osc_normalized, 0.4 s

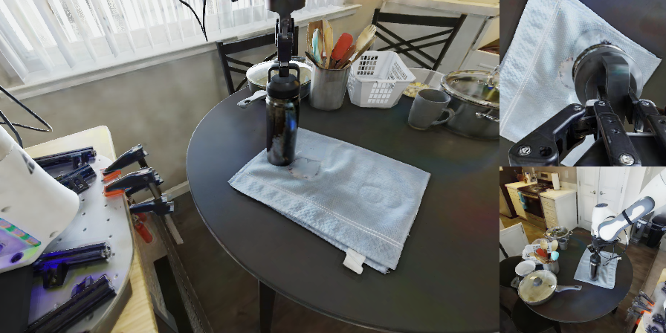R 544 28 267, 2 0 -100, 58 82 1, 20. Camera 226 -408 482, 32 65 -69, 87 -49 -5

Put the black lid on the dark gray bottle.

[0.011, 0.008, 0.017, 0.012, -0.002, 0.002, -0.21]
